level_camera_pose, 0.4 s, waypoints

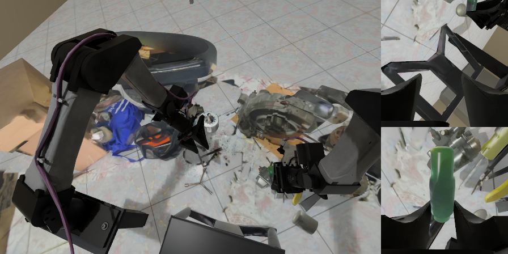R 222 698 116, -25 93 28, 97 25 5, 33. L -47 585 239, 69 64 -33, 67 -74 -6, 60. Camera 821, -13 86 49, 99 15 0
R556675279475593528597525505033 L488646310569564467567426494060

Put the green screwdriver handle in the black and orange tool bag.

R529664287455582535584552485000
